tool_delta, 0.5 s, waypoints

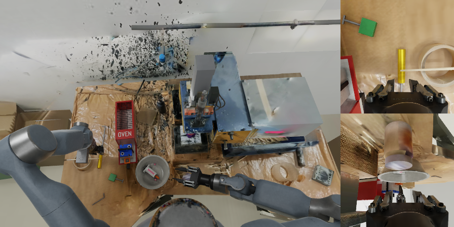R 31 1072 253, -89 38 27, -29 -1 -96, 42. L -363 1148 374, -1 100 10, -100 -1 1, 32. Camera 1187, 0 88 47, 100 -1 0

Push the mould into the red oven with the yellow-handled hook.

R500500500500500500501 L499500525500500500501
